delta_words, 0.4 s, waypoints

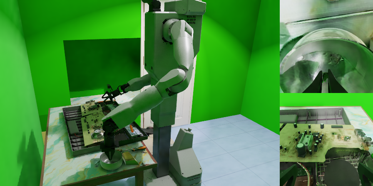R -315 675 1687, -88 38 -29, -32 -1 95, 89. L -168 747 978, 0 100 -1, 99 0 16, 9. Base. Camera 791, 0 34 94, 100 0 0

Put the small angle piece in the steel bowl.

R right 0 tipaway 0 L right 1 down 12 near 2 ccw 1 close 5 B500500500
